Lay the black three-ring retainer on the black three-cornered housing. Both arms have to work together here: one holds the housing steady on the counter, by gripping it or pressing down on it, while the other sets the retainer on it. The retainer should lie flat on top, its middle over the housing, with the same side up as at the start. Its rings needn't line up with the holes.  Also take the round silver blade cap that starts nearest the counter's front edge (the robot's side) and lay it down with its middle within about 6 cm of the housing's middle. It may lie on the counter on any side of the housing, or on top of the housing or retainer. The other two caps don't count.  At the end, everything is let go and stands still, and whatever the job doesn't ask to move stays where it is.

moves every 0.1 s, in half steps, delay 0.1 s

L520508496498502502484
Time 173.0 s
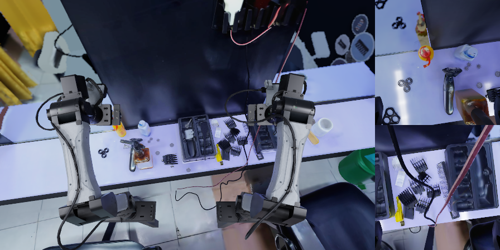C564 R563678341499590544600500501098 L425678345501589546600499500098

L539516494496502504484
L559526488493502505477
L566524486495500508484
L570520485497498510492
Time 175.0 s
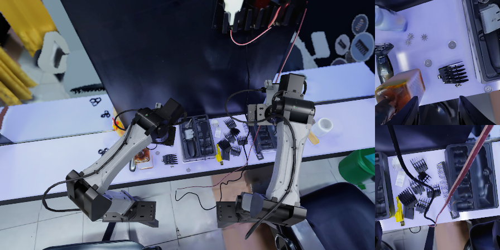C564 R563678341499590544600500501098 L474704332494595530599510488035

L533538475502490500500
L531542475502488500500
L533548473504486498500
L538560463502486496500
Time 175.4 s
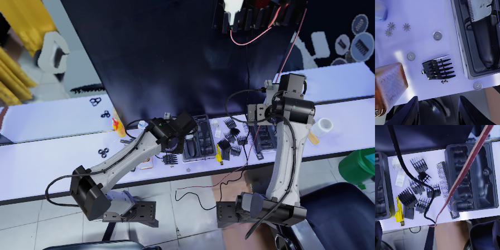C564 R563678341499590544600500501098 L481711326495595529599509489035

L525546474502486498500
L522546476502484496500
L527554474503482494500
L531566467502482496500
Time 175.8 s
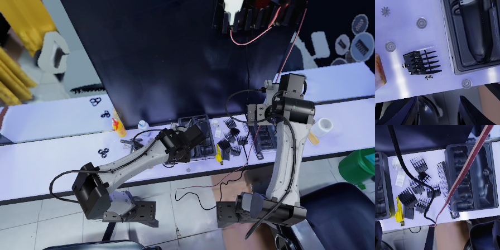C564 R563678341499590544600500501098 L487720321496596529600506494035

L521552474500484498500
L520550482502482498500
L521548488504482496500
L521552488504484496500
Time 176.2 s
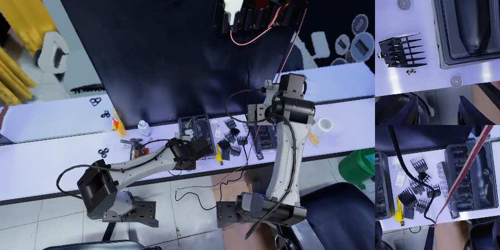C564 R563678341499590544600500501098 L491729317497596528600503500035

L515546489504484498500
L511536493504486498500
L506522499504490500500
L504518502504490500500
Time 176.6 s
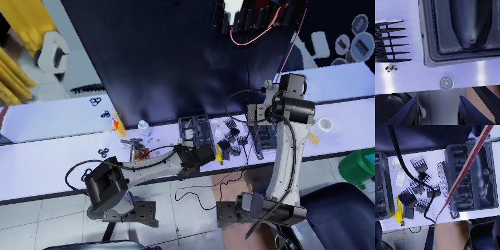C564 R563678341499590544600500501098 L494736315496596528600502506035

L506518505504492500500
L504520504504492500500
L502520502504492500500
L504518502504494500500
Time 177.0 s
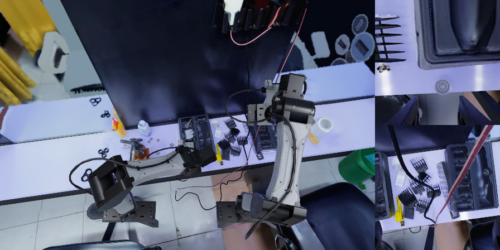C564 R563678341499590544600500501098 L495739315497596528600501509035

L504518502504494500500
L504516504504494502500
L500512502504496502500
L500506504
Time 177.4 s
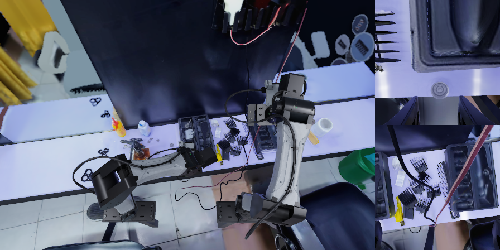C564 R563678341499590544600500501098 L496741315496596528599501512035

L500502504
hold
L500502504
L500502504
hold
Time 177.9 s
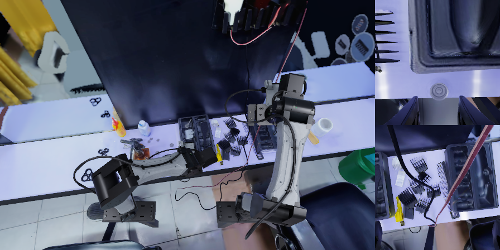C564 R563678341499590544600500501098 L496741315496596529599500512035

hold
L498516500
L498526498
L496530496
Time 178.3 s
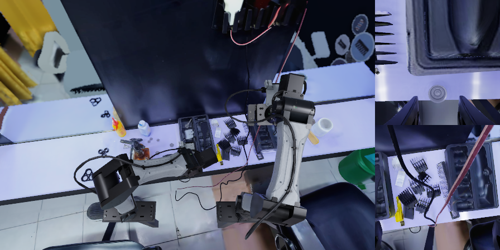C564 R563678341499590544600500501098 L496743316496595530599500512035

L496520498
L498514500
L500514500
L498514500
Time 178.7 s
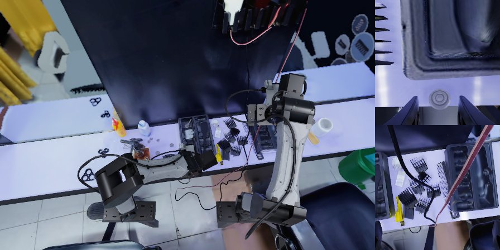C564 R563678341499590544600500501098 L496746315496595530599500512035

L496516500
L498516500
L498518500
L498512500
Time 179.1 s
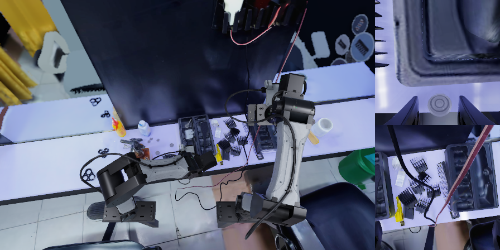C564 R563678341499590544600500501098 L496748315496595530599500512035

L496510498
L494510497
L494510497
L494510495
L494510495
L494510497
L494510497
L494510495498500502495
L494510495498500502495
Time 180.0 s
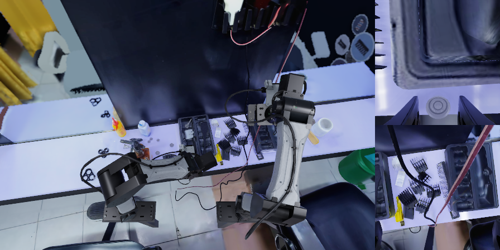C564 R563678341499590544600500501098 L496748316496595531599500512033

L494510495498498502494
L495510493496500502494
L497510494496500502494
L497510492494500501494
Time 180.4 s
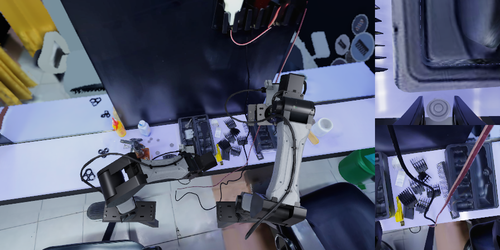C564 R563678341499590544600500501098 L496748316496595532599500512025

L497510492494500501494
L497510492494500501494
L499510492494500501494
L499510492494500501494
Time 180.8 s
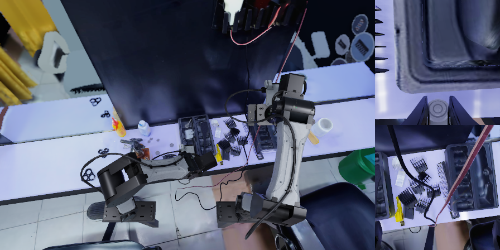C564 R563678341499590544600500501098 L496748316496594533599500512019

L499510492494500501495
L499510492494500501495
L507498493494500497507
L513484493495500493500
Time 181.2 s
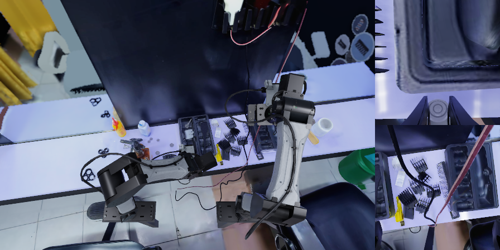C564 R563678341499590544600500501098 L496748316496594533599500512019

L525458494493502489500
L539430496494504483500
L548416501496504480500
L548398501498508480500
